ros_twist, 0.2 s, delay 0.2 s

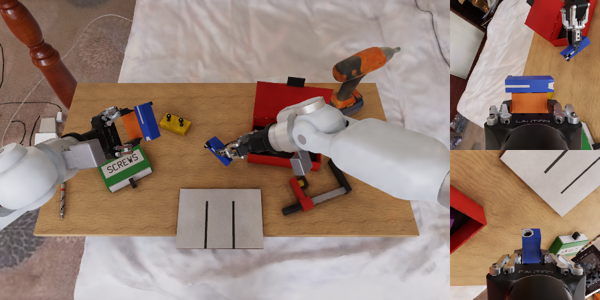R 583 34 229, 20 69 -70, -73 58 36, 30. L 567 223 358, 75 -33 -58, -66 -30 -68, 60. Camera 147 -7 987, 50 3 -87, 6 -100 -1

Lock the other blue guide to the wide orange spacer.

right_twist: {linear: {x: 0.003, y: -0.010, z: 0.035}, angular: {x: 0.40, y: 0.24, z: -0.27}}
right_gripper: {position: 0.018}
left_twist: {linear: {x: 0.063, y: -0.125, z: 0.023}, angular: {x: -0.37, y: -0.18, z: 0.22}}
left_gripper: {position: 0.048}
